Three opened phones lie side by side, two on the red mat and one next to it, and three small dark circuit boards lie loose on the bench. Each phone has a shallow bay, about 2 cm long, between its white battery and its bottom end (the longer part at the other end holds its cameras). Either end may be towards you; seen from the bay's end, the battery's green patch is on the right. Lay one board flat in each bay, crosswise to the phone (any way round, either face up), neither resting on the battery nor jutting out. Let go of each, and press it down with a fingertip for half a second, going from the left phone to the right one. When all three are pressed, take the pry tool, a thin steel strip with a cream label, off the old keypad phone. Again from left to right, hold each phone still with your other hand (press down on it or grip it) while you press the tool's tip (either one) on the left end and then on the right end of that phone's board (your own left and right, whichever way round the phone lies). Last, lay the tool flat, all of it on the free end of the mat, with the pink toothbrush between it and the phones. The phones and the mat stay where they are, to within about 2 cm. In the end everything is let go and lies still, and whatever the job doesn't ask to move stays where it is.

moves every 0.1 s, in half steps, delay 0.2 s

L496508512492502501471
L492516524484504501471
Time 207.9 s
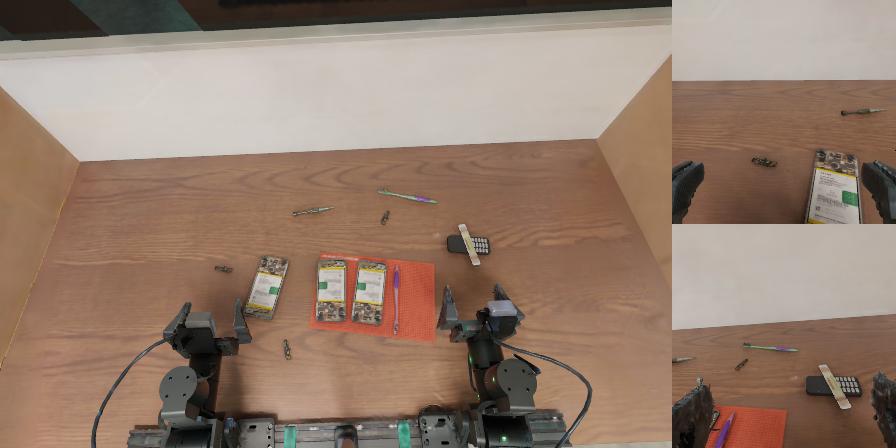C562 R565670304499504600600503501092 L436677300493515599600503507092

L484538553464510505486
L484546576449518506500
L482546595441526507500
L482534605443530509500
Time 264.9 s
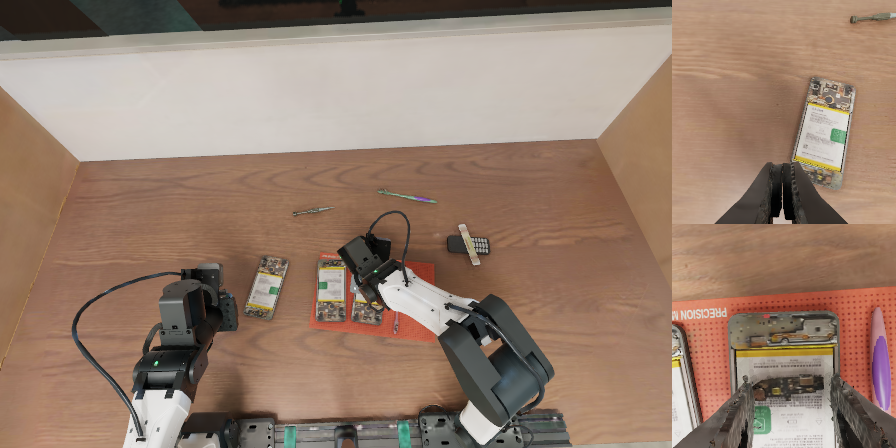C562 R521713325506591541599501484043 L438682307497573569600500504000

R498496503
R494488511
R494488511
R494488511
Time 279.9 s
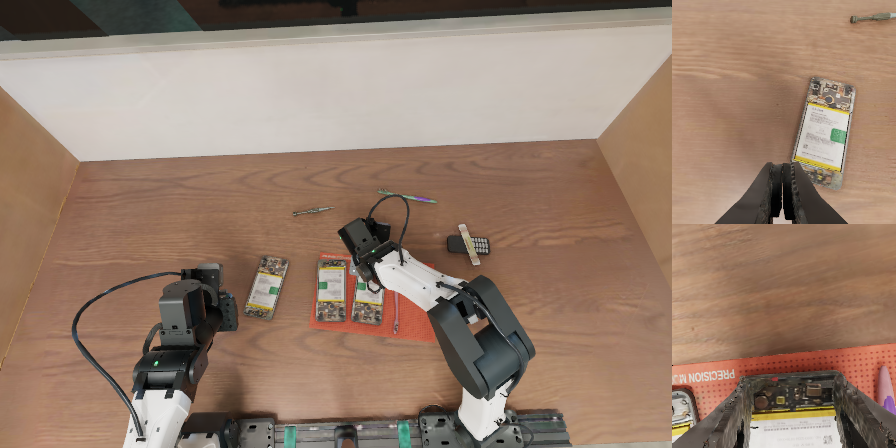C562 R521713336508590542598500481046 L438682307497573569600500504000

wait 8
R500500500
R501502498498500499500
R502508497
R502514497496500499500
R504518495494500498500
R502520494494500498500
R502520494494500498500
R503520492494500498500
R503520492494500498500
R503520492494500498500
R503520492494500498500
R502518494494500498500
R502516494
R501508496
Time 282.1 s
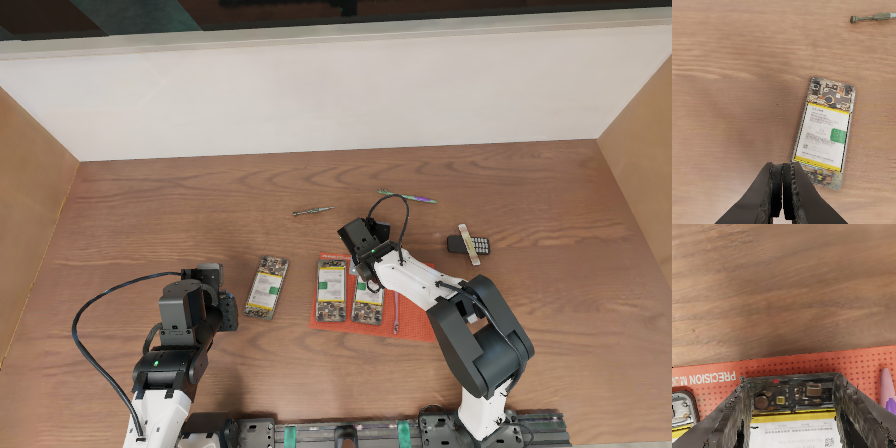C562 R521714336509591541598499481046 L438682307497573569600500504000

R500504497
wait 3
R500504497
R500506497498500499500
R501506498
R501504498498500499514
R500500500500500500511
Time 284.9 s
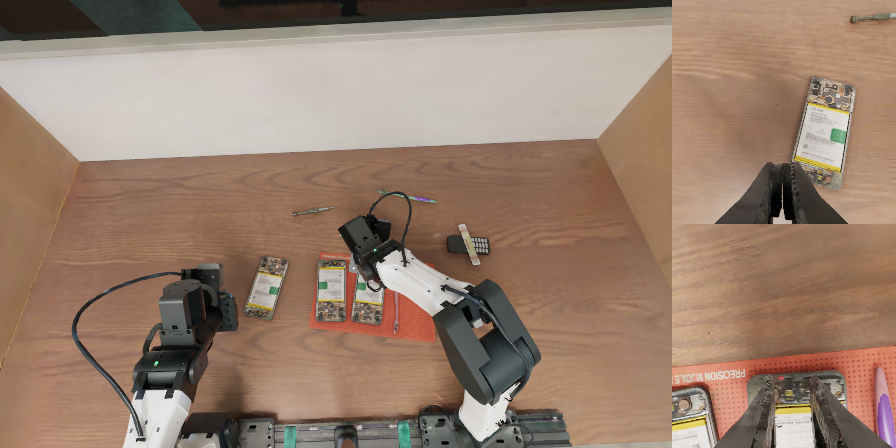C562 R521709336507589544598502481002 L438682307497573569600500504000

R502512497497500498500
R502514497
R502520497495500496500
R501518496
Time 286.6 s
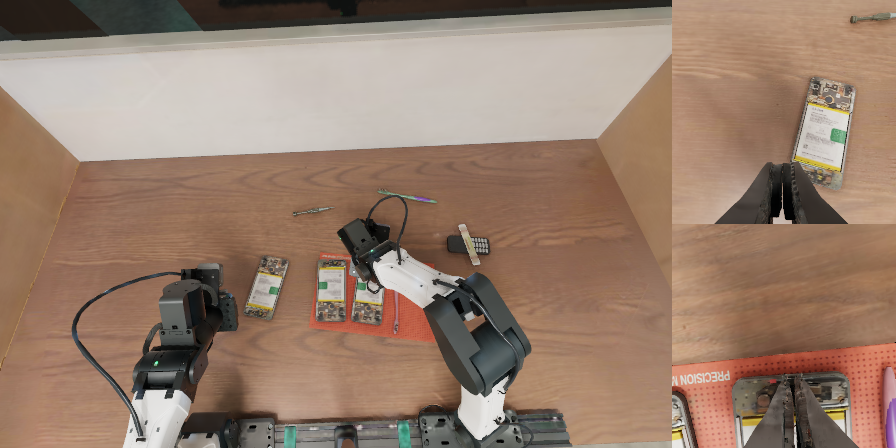C562 R521714336509591541598499481000 L438682307497573569600500504000

R503514492
R503514492
R503514492
R503512492
R505514494
R505514494
R503512492
R503514492
R502498494498500499500
R501484498502500501500
R496454505511500506500
R491426511517498511500
R494420511517498511500
R499418512517498511500
R535432507502494507536
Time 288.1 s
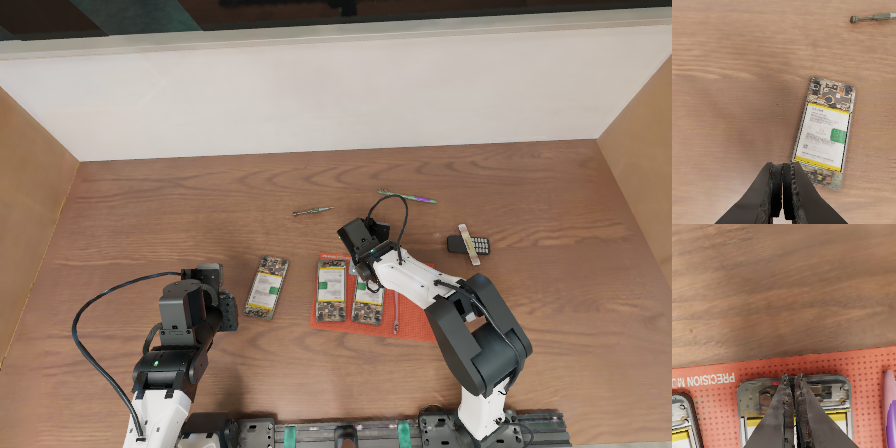C562 R521711337507590544598502481000 L438682307497573569600500504000

R569442506490488503536
R601438510484482501520
R607428515483474502500
R607422519483468502500
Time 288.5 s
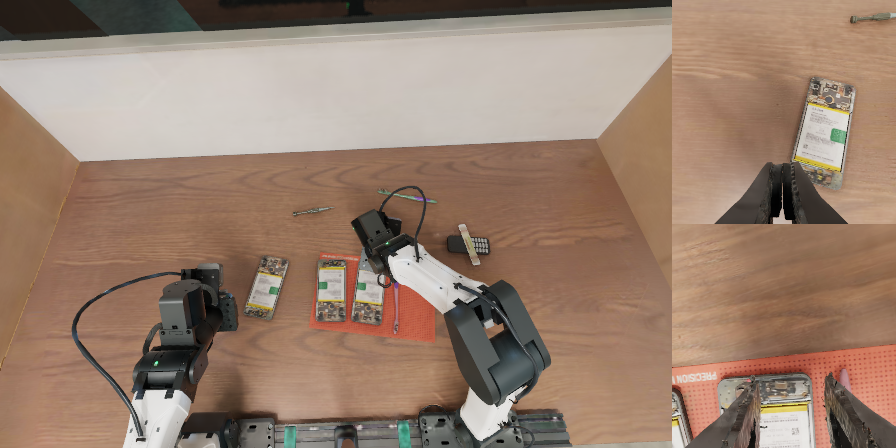C562 R533708336508593535598499481035 L438682307497573569600500504000

R605422521485466503500
R607436522485462503500
R611454520480462502500
R615478518477462500500
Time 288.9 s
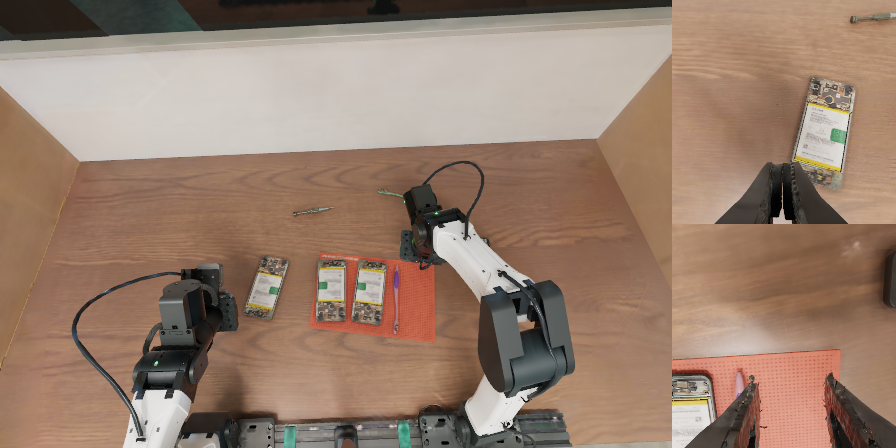C562 R554700337506598520599496489036 L438682307497573569600500504000

R617496512473460499500
R613502511476462499500
R610502515477464500500
R581508510482470501500
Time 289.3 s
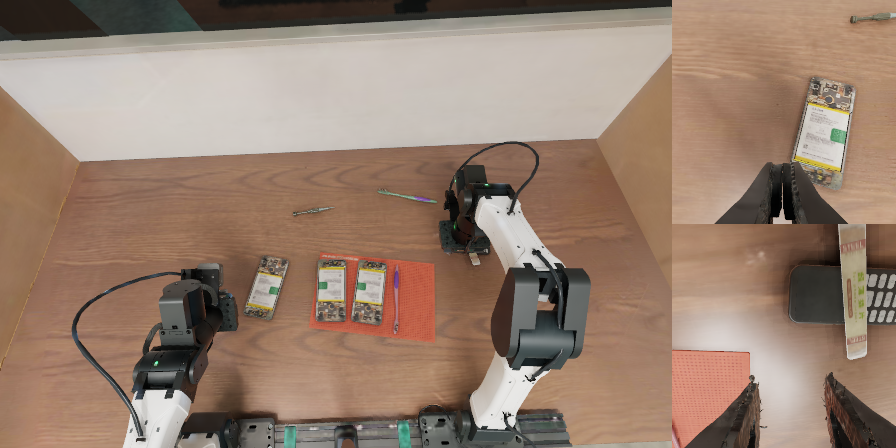C562 R576701338505600501600495502036 L438682307497573569600500504000

R558516507486476502500
R529512502492482501500
R513504503497488500500
R506490502501492498500
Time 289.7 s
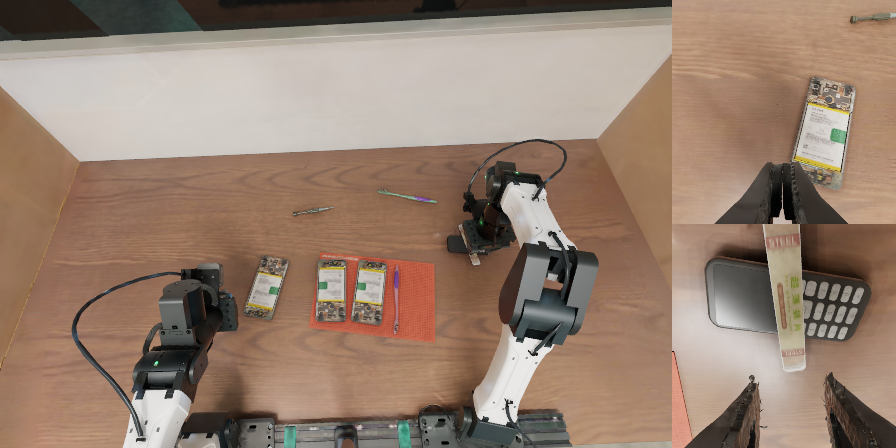C562 R587706339503599490599498512036 L438682307497573569600500504000

R505484504501494498500
R505484504
R506484505
R506484502
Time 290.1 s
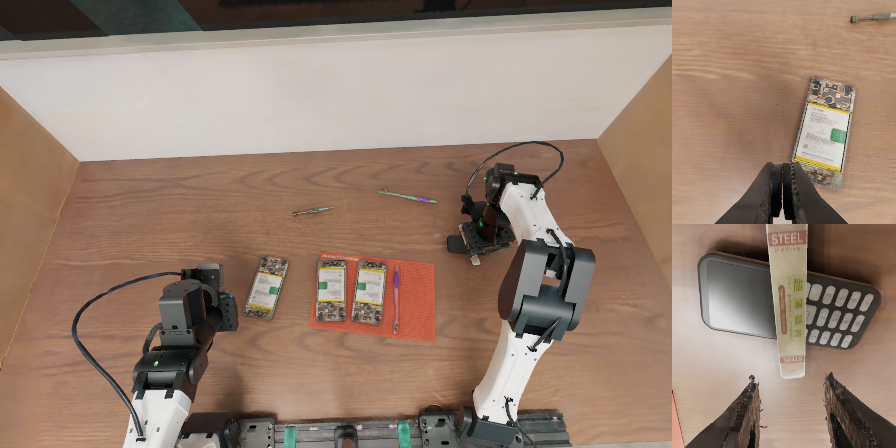C562 R587707339503599489599499514036 L438682307497573569600500504000

R506484502
R506486502
R505488504
R504490501
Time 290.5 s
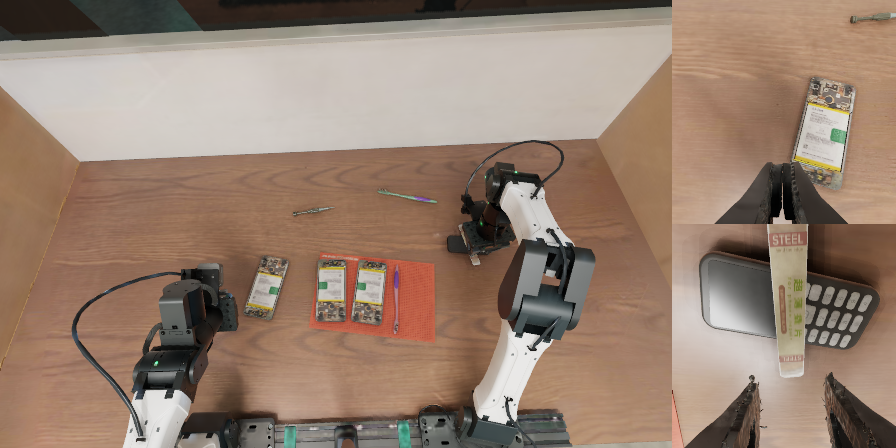C562 R587706339503599489599499516036 L438682307497573569600500504000

R503492500
R502492501
R500492500
R499492502
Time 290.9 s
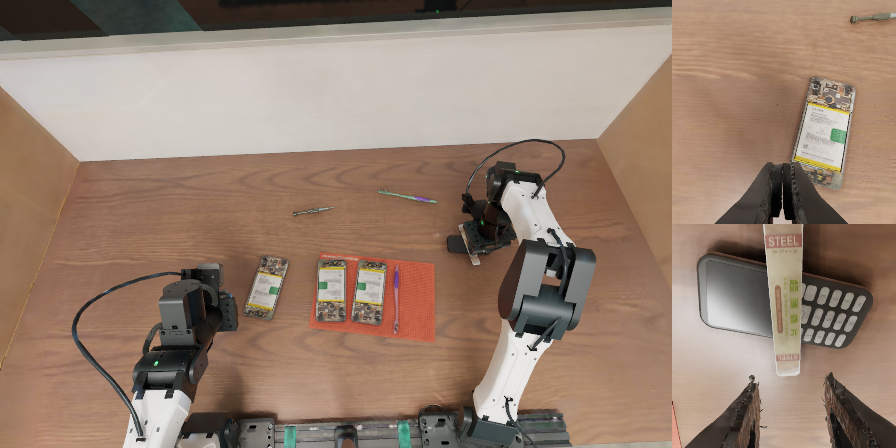C562 R588706339503599489599498516036 L438682307497573569600500504000

R499494502
R499494502
R500494500
R499494502
R500494500
R499494502
R500494500
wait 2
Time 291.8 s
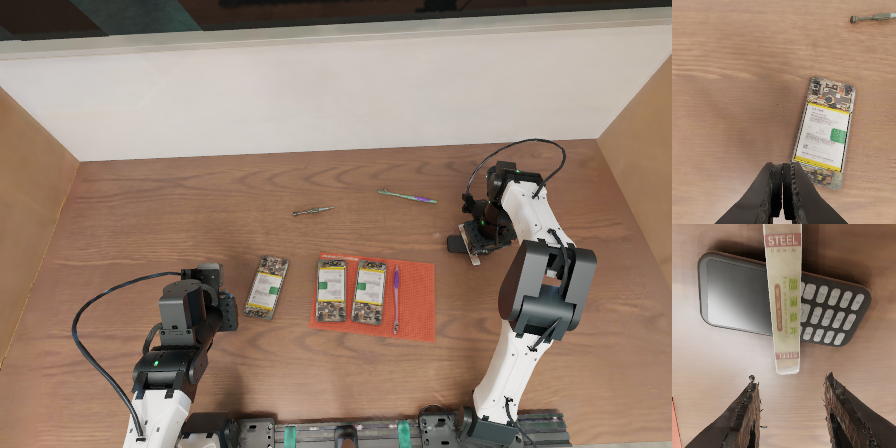C562 R588705339503599490599498516036 L438682307497573569600500504000

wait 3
R500510497
R501516496497500500500
R500528490492500501500
R501538486490500503500
R499542484489500501500
R499550482488500503500
R499554482485500503500
R498556480485500503500
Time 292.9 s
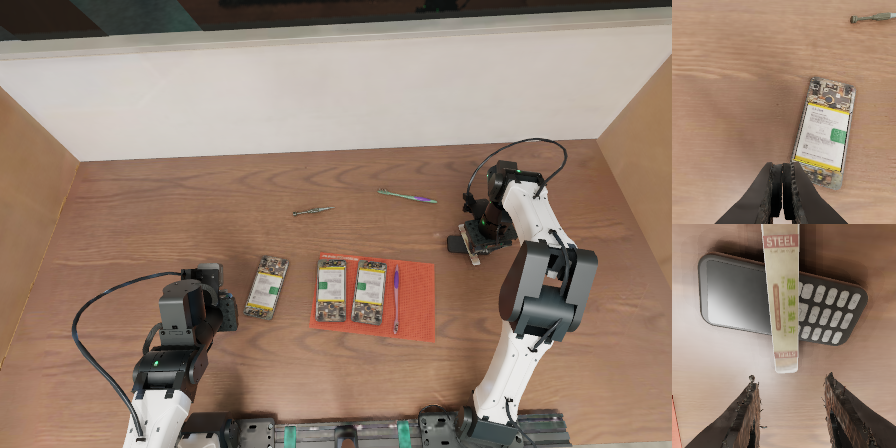C562 R588705339504599490599498516036 L438682307497573569600500504000

R498560480482500504500
R497564478482500504500
R497562478482500504500
R498556480485500503500
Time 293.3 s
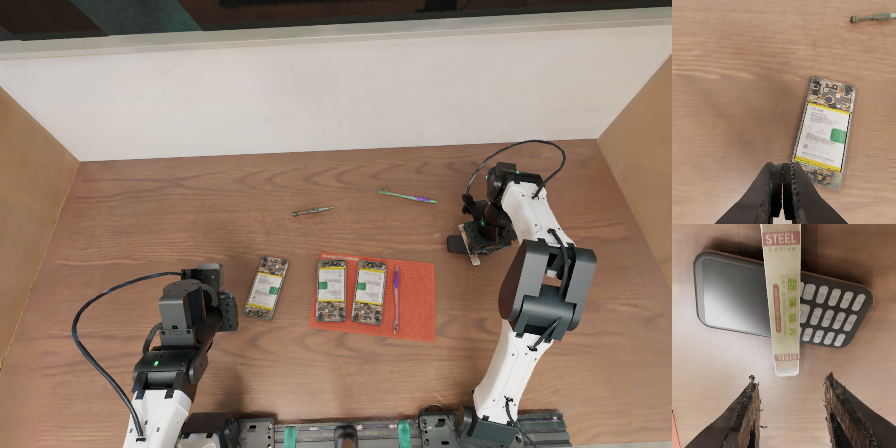C562 R588707338503599488599499516036 L438682307497573569600500504000

R498552480485500503500
R498550480485500503500
R498548480486500502500
R498546483486500502500
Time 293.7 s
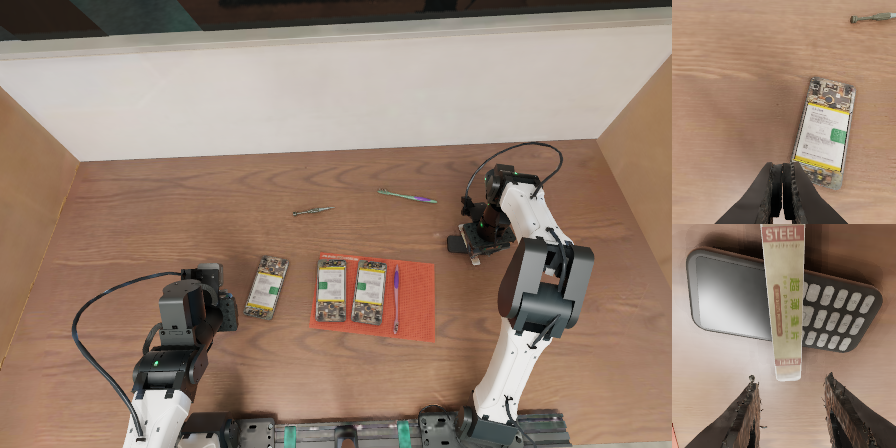C562 R588708338503599487599499516036 L438682307497573569600500504000

R498546483488500503500
R498540483488500503500
R499522489493500502500
R500508497
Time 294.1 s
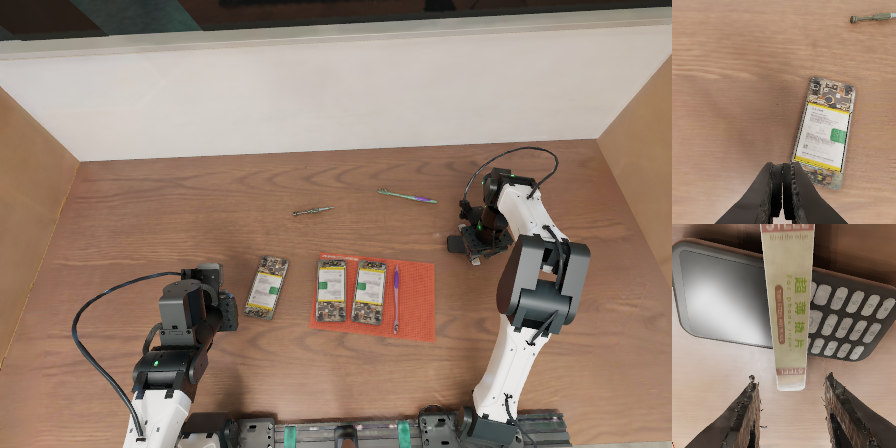C562 R587713336502598482599501516036 L438682307497573569600500504000

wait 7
R500502500
hold
hold
hold
hold
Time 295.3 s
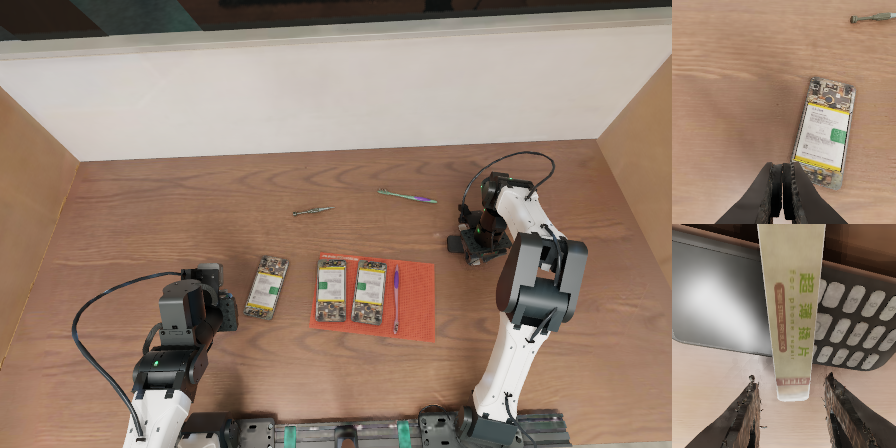C562 R588715336502598481599501516036 L438682307497573569600500504000

hold
hold
hold
hold
R499500502
hold
R499500502
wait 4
R499498502501500498464 L505506509494500501500
R499498502500500500464 L511514519488500499500
R499498502500500500483 L527528546474500498500
R499498502500500500483 L539538571461498498500
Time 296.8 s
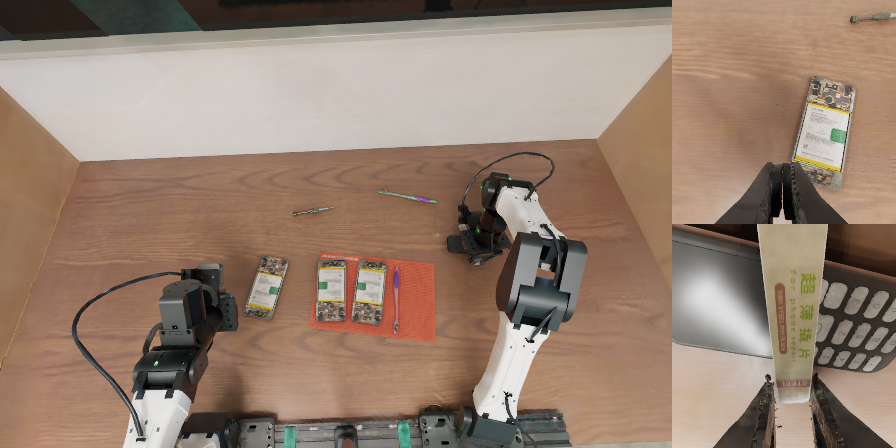C562 R588715336502598481599501516018 L438683308498574567600500504000

R499498502501500498483 L547548587454498497500
L547554590450494496500
R502484504506500499490 L549548594451494498500
R502470507510500497490 L552548596452494496500
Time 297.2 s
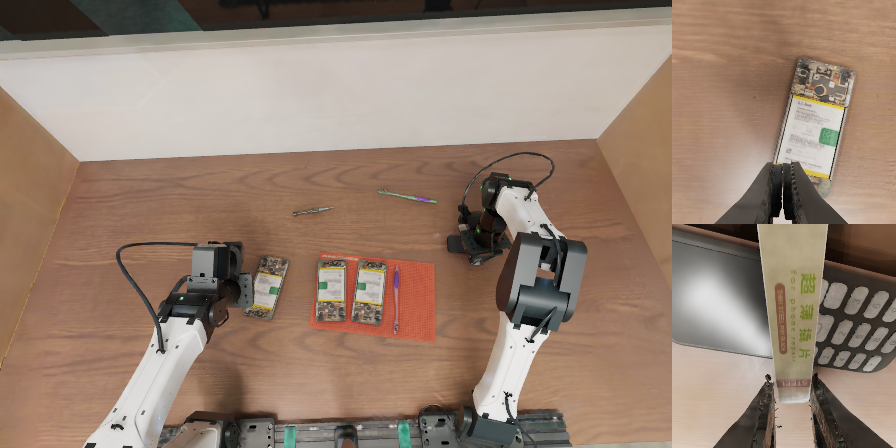C562 R588715336502598481599501516018 L446693319500591541600500502000

R500448510515500497490 L551552590457496497500
R499426514522500497490 L551554585460496497500
R472416496527496498490 L540550559470498497500
R446418476529492502490 L532548540480498497500
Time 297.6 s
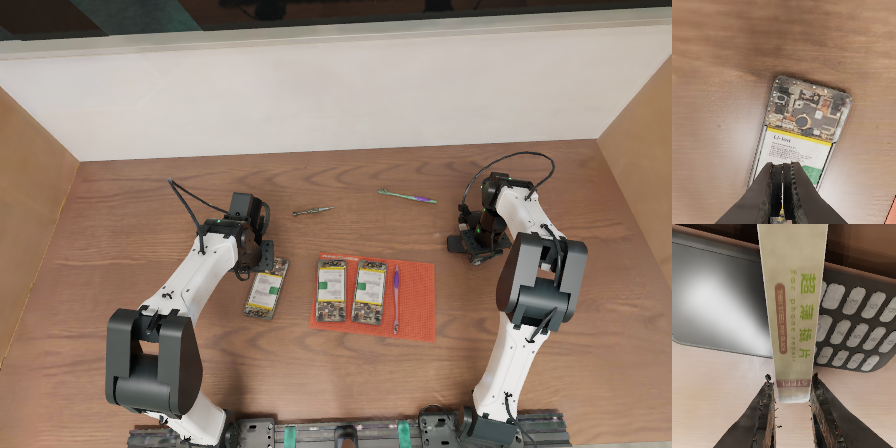C562 R588713336502599483599501516018 L452702334498599512600502503000

R415430447525486507490 L523532516488498496500
R390440433521482512490 L518522509492498497500
R381446425522482514490 L515512504
R380448427523484516490 L513508503
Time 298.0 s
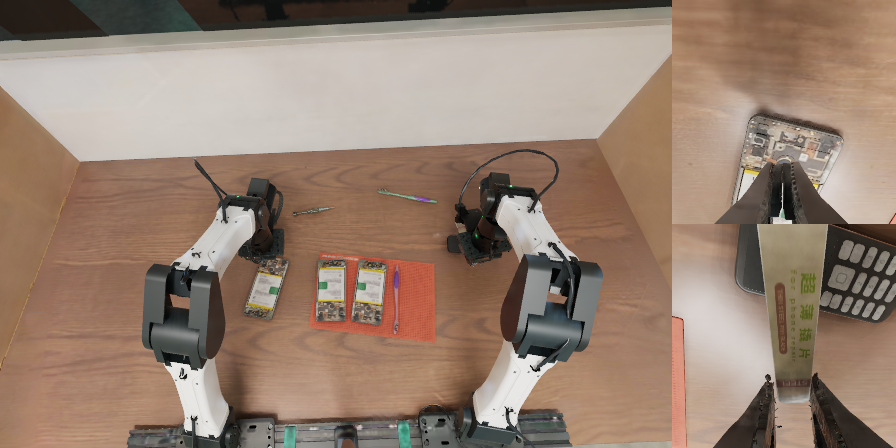C562 R578704329502600495597499523018 L455708339498600504600502504000

R381448425522486517490 L513508500
R380450422522488517490 L513508500
R380454422521488519490 L513508500
R382456421521488519490 L511508499
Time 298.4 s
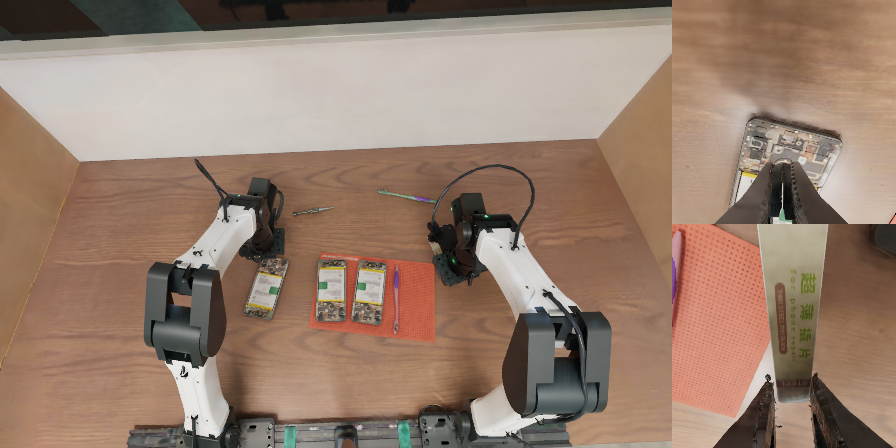C562 R559697316497600506594501535018 L455708339498600504600502504000

R385458423521490519490 L510506500
R385460423518490519490 L506504499
R380474445518492519490
R376486464517492518490
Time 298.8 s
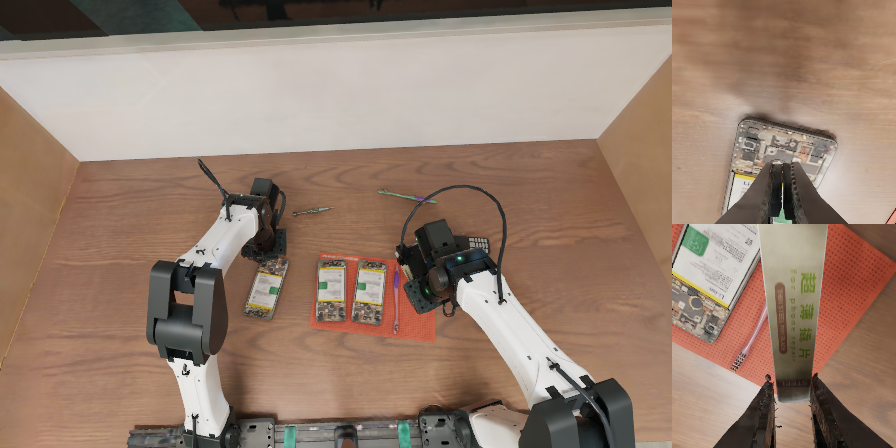C562 R539691304489598516589503546018 L456709339499600502600501504000

R374502483515494517490
R374510496512496514490
R378522504510496510490
R377520511513494510490
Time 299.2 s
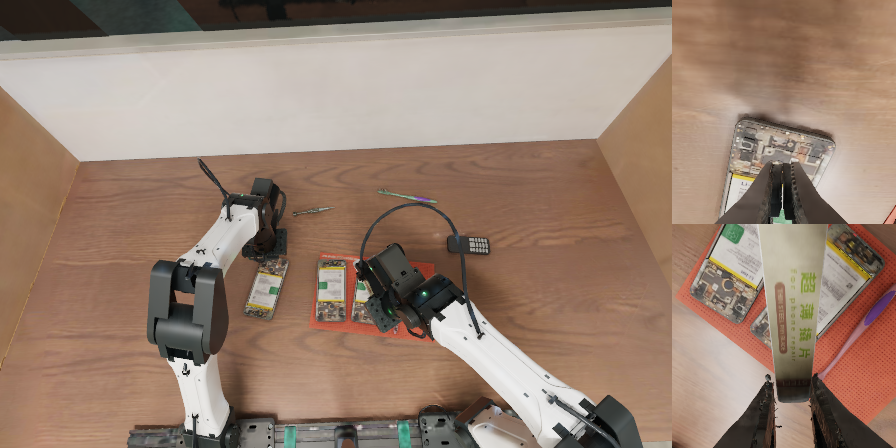C562 R516690301475594525582507557018 L457709339499600502600501504000

R370504521519492512490
R364494526522492514490
R362494527522492514490
R364496526520490513490
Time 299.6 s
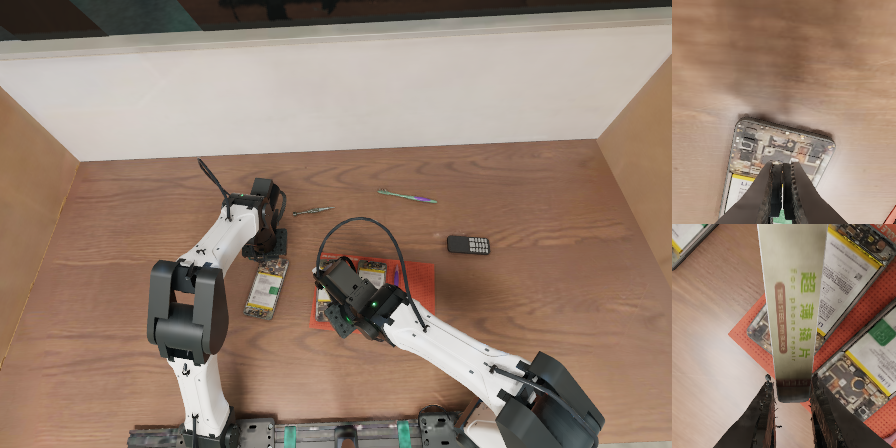C562 R494697303469591528577507564018 L457709339499600502600501504000

R362496525520490513490
R359494525522488514490
R359492525522488514490
R360492523522488514490
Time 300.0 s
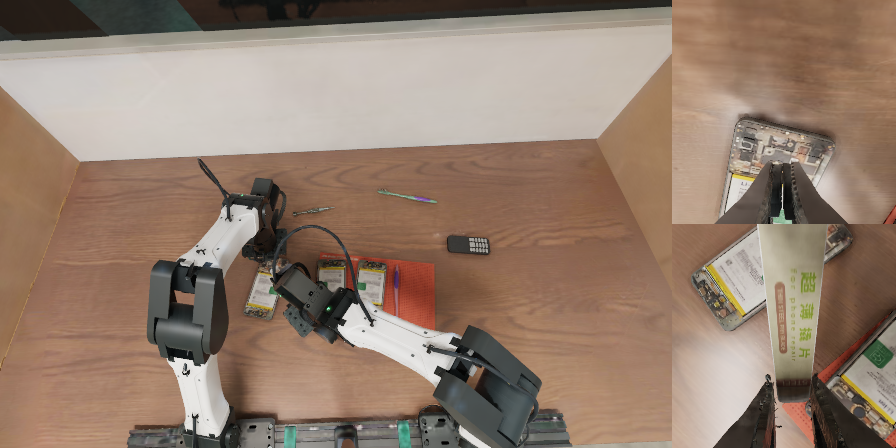C562 R471701306460586533570506571018 L457709339499600502600501504000

R373498520519488512490
R387506516517488508490
R424516510512492501490
R451522505507496498490
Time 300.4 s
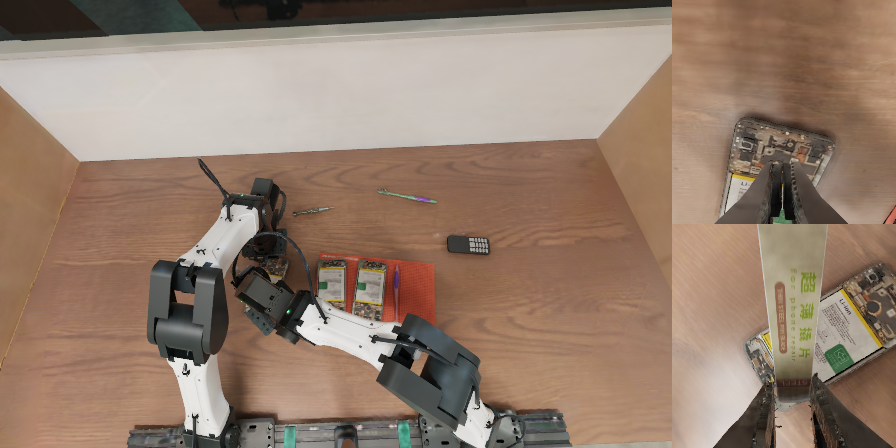C562 R451705309453581535565505576018 L457709339499600502600501504000

R472512504505498496490
R479500504
R485488503507500501490
R485484503506500502490
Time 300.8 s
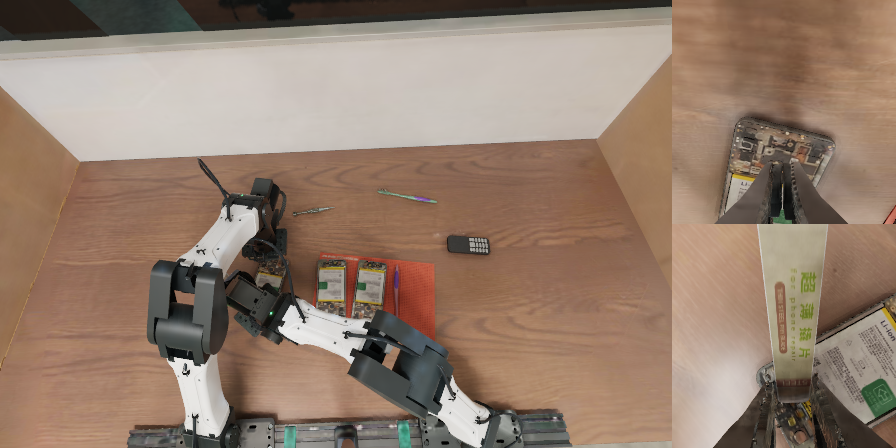C562 R446711309455582534564503577018 L457709339499600502600501504000

R485482503506498502490
R485482503506498502490
R486482502506498502490
R486482502
R489486501
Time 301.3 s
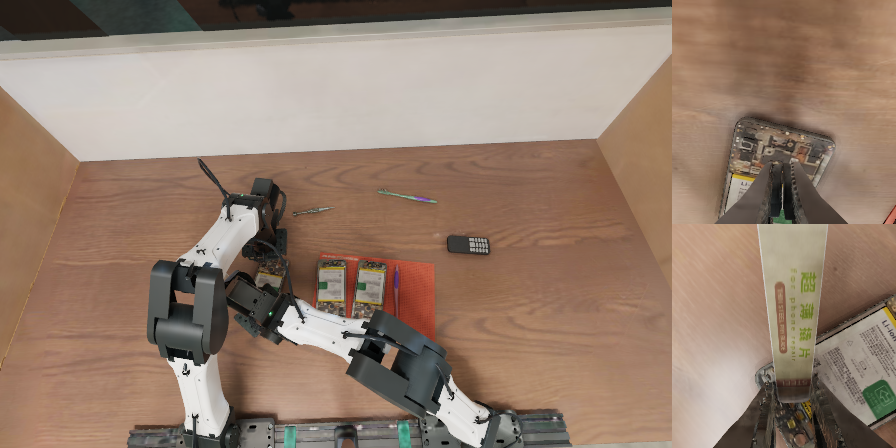C562 R446711309455582535564502577018 L457709339499600502600501504000

R493492499
R497496500
hold
hold
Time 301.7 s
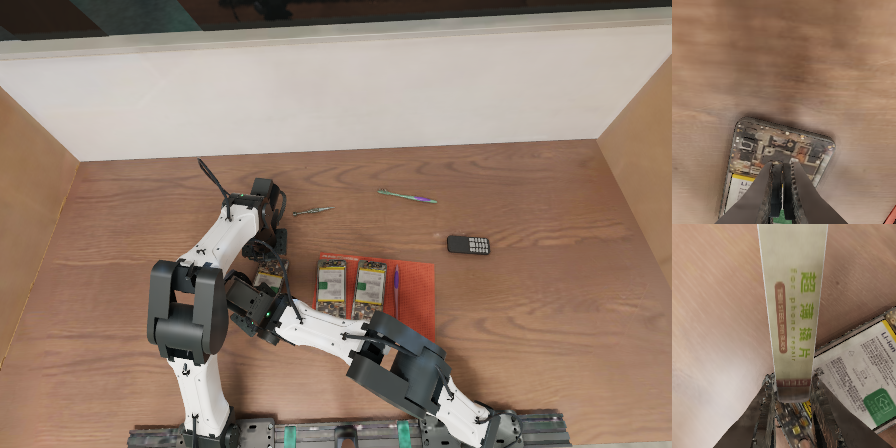C562 R444709309454581536563501578018 L457709339499600502600501504000

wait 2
R498488499500500503490
R496476499502500504490
R490476490
R486476482502500507490
R489492484500502503490
R497508490497502500490
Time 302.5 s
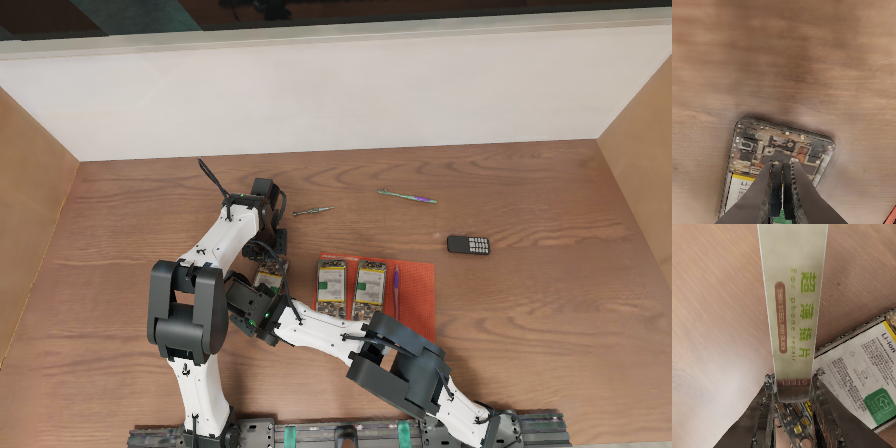C562 R444709308454581537562500578018 L457709339499600502600501504000

R503514500
R504520501496504499490
R504518501496504499490
R503512502
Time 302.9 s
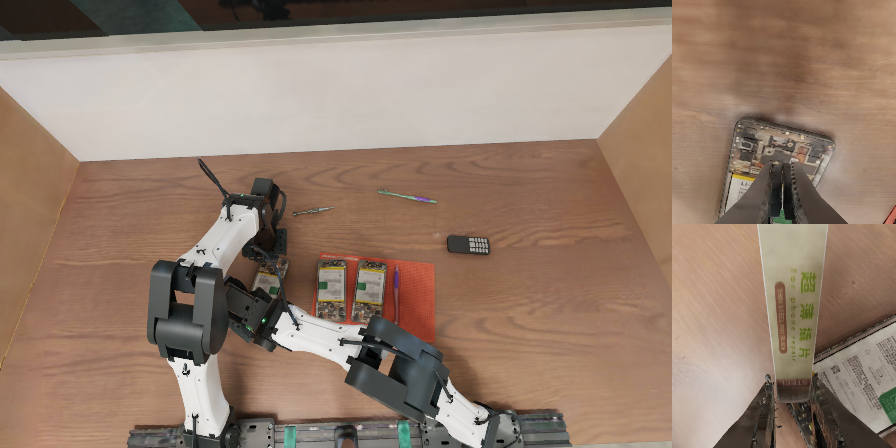C562 R443709306454581536561500579018 L457709339499600502600501504000

R502506504
R502502504
R502502504
R502502504
